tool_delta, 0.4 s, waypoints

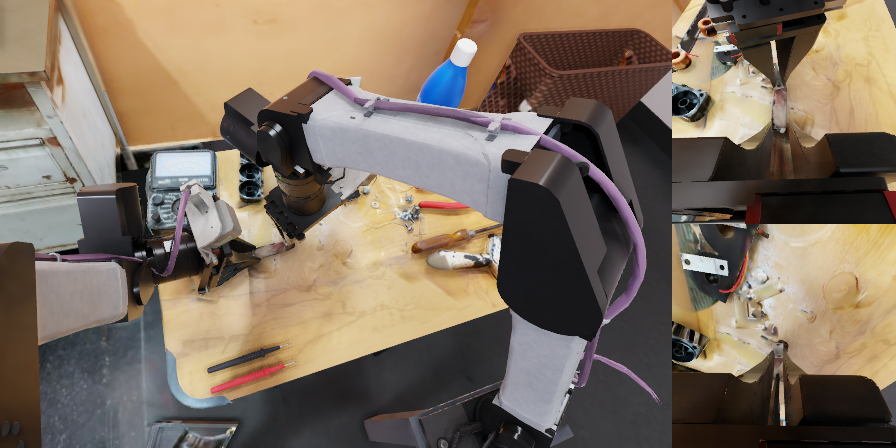R 19 524 260, 17 98 14, 65 -1 -76, 9. L -40 536 229, 88 27 40, 42 0 -91, 18. Camera 554, 15 87 47, 99 -16 0

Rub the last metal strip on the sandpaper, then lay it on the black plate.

R482499499498497498491 L498500502501498499489
